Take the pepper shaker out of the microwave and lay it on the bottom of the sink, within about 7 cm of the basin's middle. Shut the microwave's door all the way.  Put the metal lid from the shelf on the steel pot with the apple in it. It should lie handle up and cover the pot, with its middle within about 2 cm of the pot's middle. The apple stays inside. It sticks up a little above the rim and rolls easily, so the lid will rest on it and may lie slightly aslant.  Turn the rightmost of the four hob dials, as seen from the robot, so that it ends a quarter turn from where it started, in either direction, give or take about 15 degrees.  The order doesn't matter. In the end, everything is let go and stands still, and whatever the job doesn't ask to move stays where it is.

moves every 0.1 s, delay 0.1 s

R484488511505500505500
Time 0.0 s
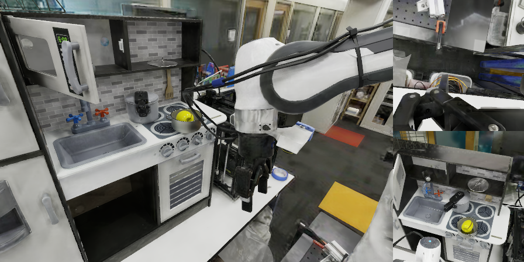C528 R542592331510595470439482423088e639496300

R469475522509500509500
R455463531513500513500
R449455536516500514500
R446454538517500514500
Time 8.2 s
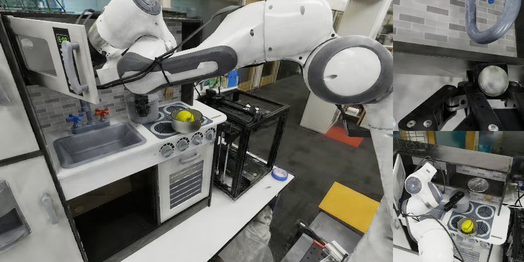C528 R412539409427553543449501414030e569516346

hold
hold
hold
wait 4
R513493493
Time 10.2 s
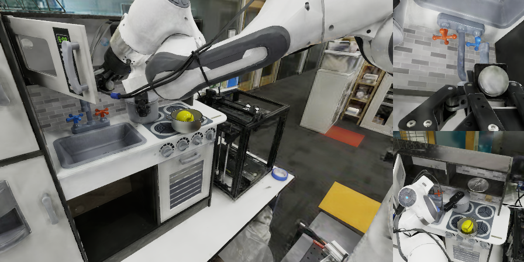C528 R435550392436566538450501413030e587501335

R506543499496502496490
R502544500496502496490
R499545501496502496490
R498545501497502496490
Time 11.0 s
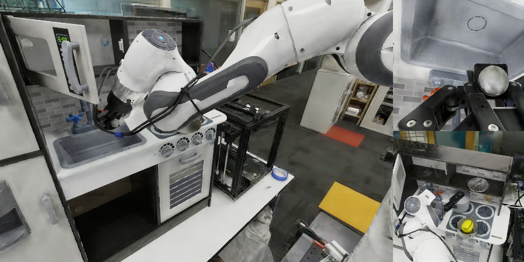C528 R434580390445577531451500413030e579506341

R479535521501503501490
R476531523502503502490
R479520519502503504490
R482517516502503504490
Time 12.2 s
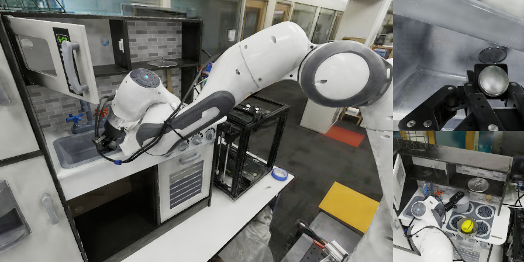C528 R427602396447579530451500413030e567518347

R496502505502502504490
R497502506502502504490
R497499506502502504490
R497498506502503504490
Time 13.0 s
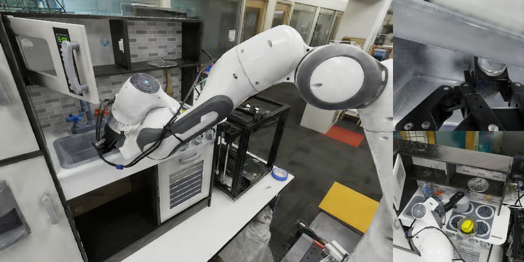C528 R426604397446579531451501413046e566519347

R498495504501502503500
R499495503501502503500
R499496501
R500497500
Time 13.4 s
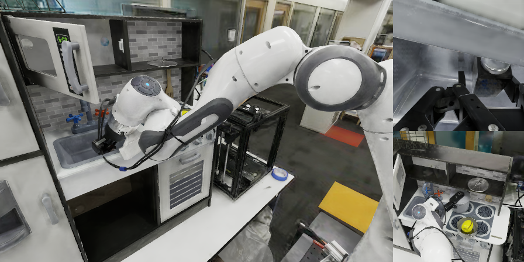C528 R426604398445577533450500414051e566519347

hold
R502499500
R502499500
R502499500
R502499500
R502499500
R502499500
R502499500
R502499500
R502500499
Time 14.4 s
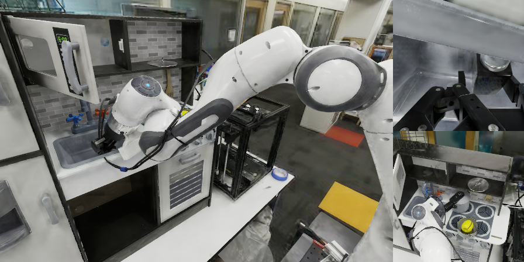C528 R425603398444576533449500414051e566519347

R502501499
R502501499
R502501499
R502501499
R502501499
R502501500
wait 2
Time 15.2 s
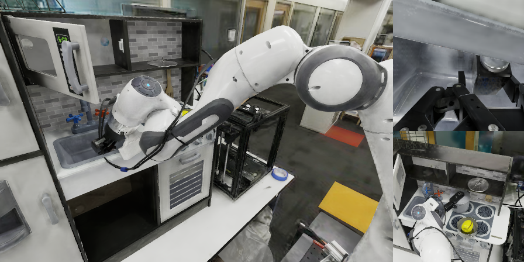C528 R426603398444576533449500414051e566519346

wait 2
R507482496
R513465491
R520449486
R526442481
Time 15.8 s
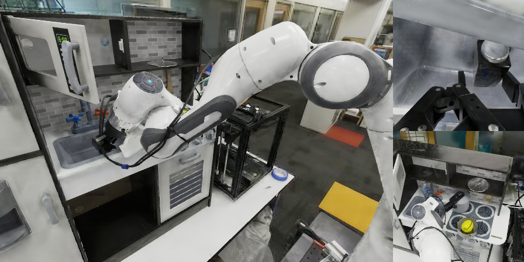C528 R427598398443575534449500414051e568516345

R533445469500499499494
R538451459501498499494
R539464454501498500488
R538473454501498500492
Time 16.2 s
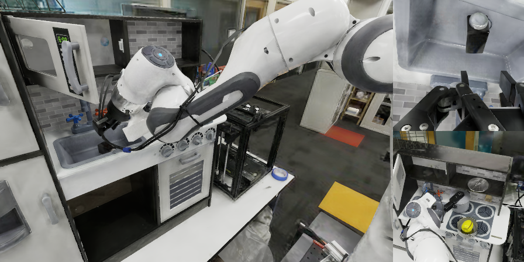C528 R435579389441573535450501414042e580505338

R535478456500499501494
R525486467
R522485468500500503492
R521483466500499504492
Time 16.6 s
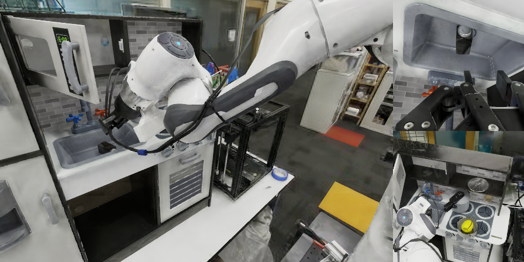C528 R444573379441572535451502413034e590498330

R522480463501499505494
R517483470501499504500
R519481469501499504493
R519479467501499504493
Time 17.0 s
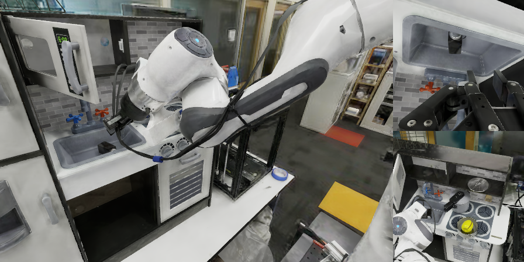C528 R450568370438570535451501413026e598495324

R521477463502499504495
R516481470501499504500
R517480468502499504492
R517478467502499504492
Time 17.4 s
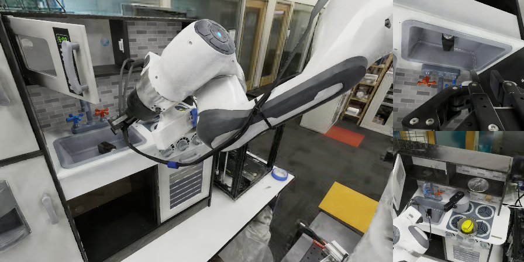C528 R456563362435567536452501412019e606493317

R518476463502499505495
R514480470501499504500
R511471463502500505494
R508463456503501506494
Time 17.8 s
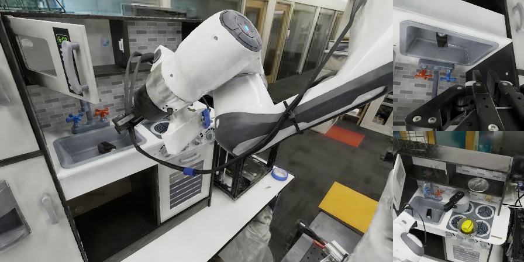C528 R461557353433564536453500412012e614492311

R495453449504502507491
R486447447504504506500
R472444453504505506494
R459441460504506507500
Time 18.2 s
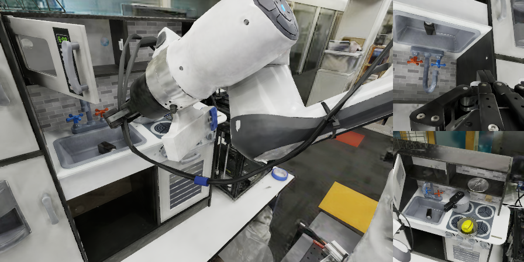C528 R461546339429559539452500412003e619493306

R448452480503506506500
R441464496502506505500
R436475508500505504500
R434485519499505503500
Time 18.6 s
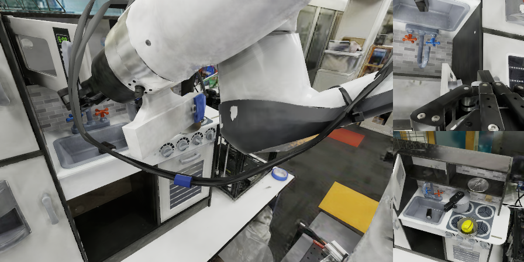C528 R452532332429552547446503416001e614493306

R434491524498504503499
R436494527498504503499
R449495519497503502499
R465495526497503502499
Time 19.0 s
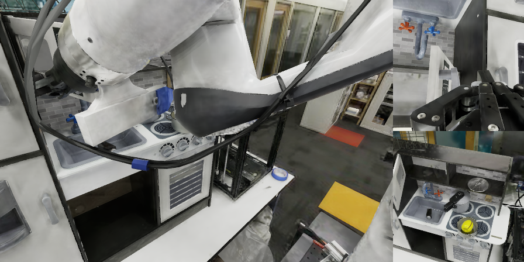C528 R438532339430550551443503418001e602494314

R479493533497504502499
R488492534498505502499
R498492538499505502499
R504492548499505502499
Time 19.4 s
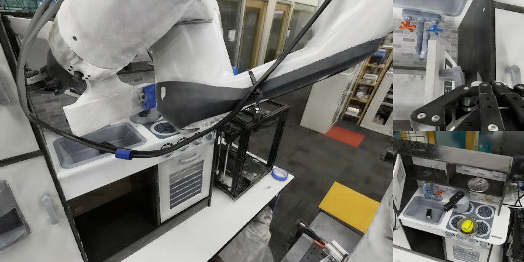C528 R436532344432551552440502420001e598495317

R506492552499504502499
R507492558499504502499
R505491558498503502499
R500491550498501502499
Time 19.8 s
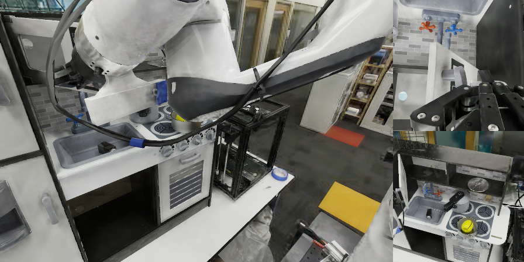C528 R443532358436550559433502426001e600494317

R496492548498500502499
R496495545498501501499
R495497538
R493497539498501500499
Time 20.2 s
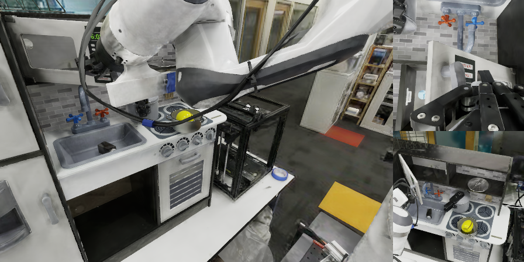C528 R446531373438549561430501428001e601494319

R490497542498501500499
R488496539498501500499
R483497542498501500499
R479497544499501500499
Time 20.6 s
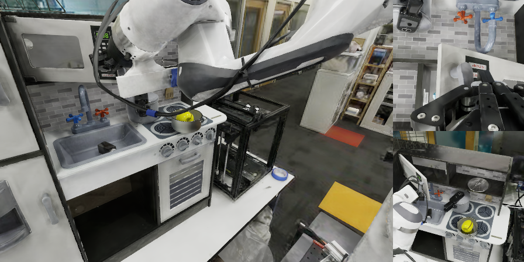C528 R447531385441549564427501432001e599494322

R478497542499501500499
R475497545499502500499
R472496546500502500499
R472496544500502500499
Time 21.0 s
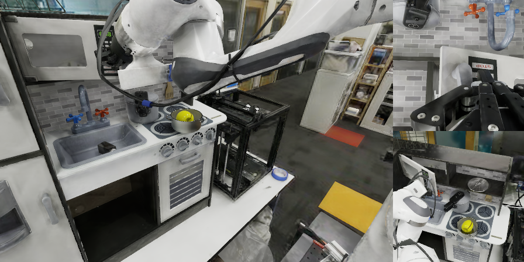C528 R445531396443550565425500434001e595496328

R471497541500502499499
R472497536500502499499
R474497531
R476497526500502499499
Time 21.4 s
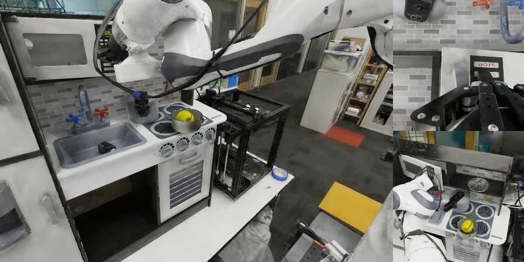C528 R440531406445550567423499436001e589499334

R478498522
R479498518
R480498515501501499499
R481498515
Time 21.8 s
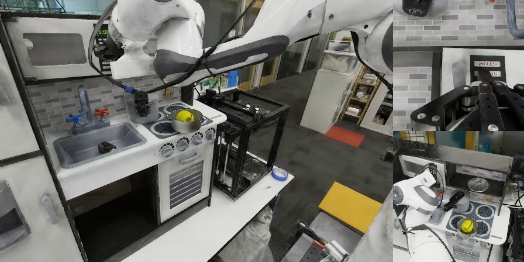C528 R438531410446550567422499438001e586501337

R482498514
R483499514
R485499513
R486499510
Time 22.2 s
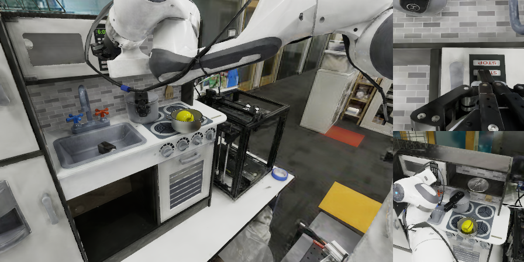C528 R436530413446550568421499438001e584503339

R488499508
R489499506
R490499506
R490500506
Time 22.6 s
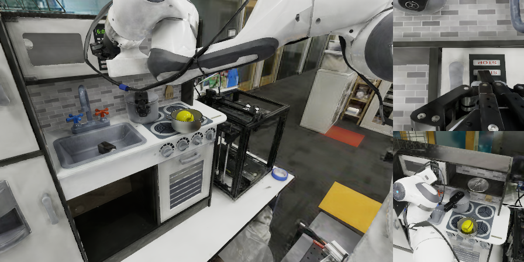C528 R435530414446550568421499438001e583504339

R491499505
R492498504
R495497503
R496497504
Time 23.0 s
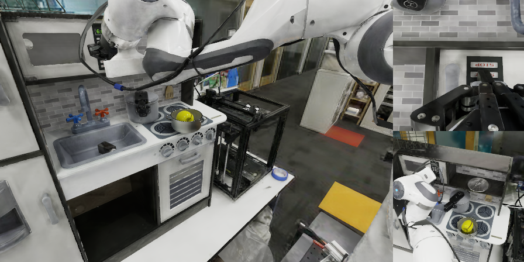C528 R433531414447551568421501438001e581505340

R497497504
R497497505
R497497505
R509495495
R520494485
R530492476500500501499
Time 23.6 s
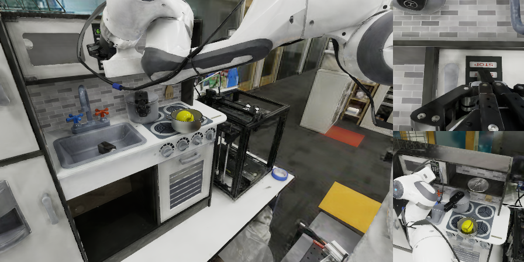C528 R433531414447551568421501439001e581505340

R545492478499503501514
R558493483498507501500
R562496490497509501500
R563499503496512500500
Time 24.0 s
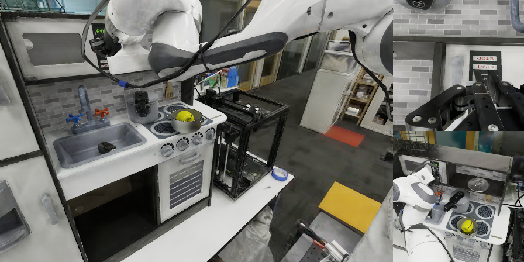C528 R441526410449550570420502440016e587501335

R561503514495515500500
R557504520495516500500
R552505526495517500507
R547505530495517501507
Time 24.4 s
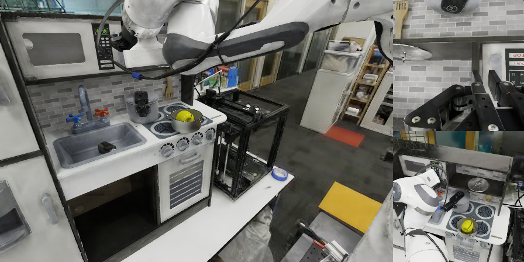C528 R453525417458552575414503450016e592498332

R542505530495517501505
R535503534495516502508
R529501536495516502509
R521501536494515503507
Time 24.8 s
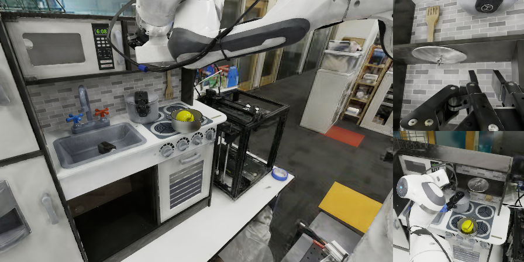C528 R465525429473554580406504465031e592498334

R513503527495512503500
R508504524495510503508
R507504520496509503508
R507503519496509503505
